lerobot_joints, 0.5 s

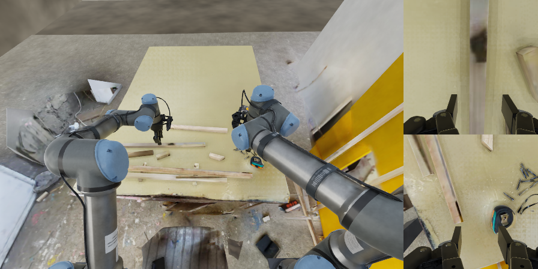R joints -62 -93 -103 -74 90 -39, 501 -282 216, -1 0 -100, 92 -39 0, 43. L joints -95 -132 -76 -65 89 85, 700 196 32, -5 -1 -100, -100 3 5, 51. Camera -42 -68 951, 65 1 -76, -2 -100 -3
{"right_j1.pos": -61.6, "right_j2.pos": -92.8, "right_j3.pos": -103.3, "right_j4.pos": -74.1, "right_j5.pos": 90.3, "right_j6.pos": -39.4, "right_grip.pos": 49, "left_j1.pos": -95.2, "left_j2.pos": -132.1, "left_j3.pos": -75.7, "left_j4.pos": -65.3, "left_j5.pos": 89.2, "left_j6.pos": 85.1, "left_grip.pos": 59}

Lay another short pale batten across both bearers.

{"right_j1.pos": -61.6, "right_j2.pos": -92.8, "right_j3.pos": -103.3, "right_j4.pos": -74.1, "right_j5.pos": 90.3, "right_j6.pos": -39.4, "right_grip.pos": 49, "left_j1.pos": -95.2, "left_j2.pos": -135.1, "left_j3.pos": -77.5, "left_j4.pos": -60.6, "left_j5.pos": 89.2, "left_j6.pos": 84.8, "left_grip.pos": 59}
